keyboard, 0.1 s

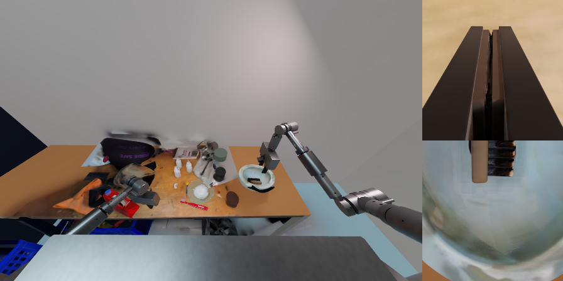R 340 620 479, 0 100 0, 3 0 100, 53. L -377 814 319, 0 100 1, 99 0 -14, 0. Base. Camera 832, 1 64 77, 100 -1 0

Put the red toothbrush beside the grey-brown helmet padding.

R> x1 L> d1 r6 z40
